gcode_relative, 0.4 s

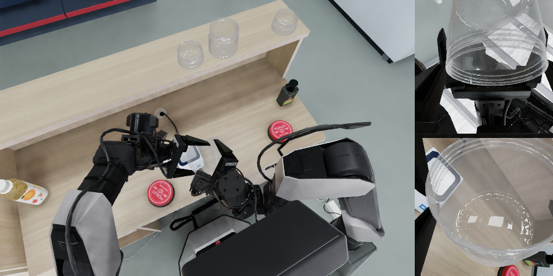R 339 -81 226, 92 4 -38, 33 -61 73, 105. L 344 -49 254, -28 -79 -54, 33 -61 72, 93. Camera 152 27 846, 36 -20 -91, -48 -88 0

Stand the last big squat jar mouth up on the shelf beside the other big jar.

T1 G91 G1 X-0.3 Y-0.1 Z0.3 A-0.4 B-0.2 C-0.1 S56.2
T2 G91 G1 X0.5 Y1.3 Z-1.0 A0.4 B-0.1 C0.1 S52.9
